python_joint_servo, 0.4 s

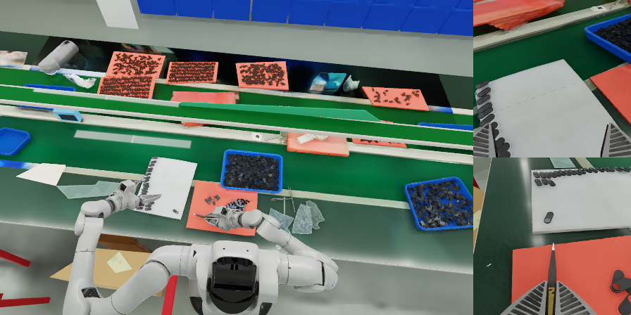R joints -68 -35 -48 -143 6 -66 27, 280 148 53, 18 71 -68, 97 -24 1, 6. L joints 128 44 -59 -124 -35 39 -50, 368 436 151, 63 -36 -69, -49 -87 0, 119. Camera -132 5 1424, 49 2 -87, 8 -100 3
right.servo_j([-1.191, -0.606, -0.833, -2.498, 0.108, -1.147, 0.467])
right.gripper.move(0.006)
left.servo_j([2.229, 0.768, -1.027, -2.168, -0.610, 0.685, -0.876])
left.gripper.move(0.119)

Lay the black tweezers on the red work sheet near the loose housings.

right.servo_j([-1.212, -0.590, -0.853, -2.442, 0.094, -1.094, 0.445])
right.gripper.move(0.000)
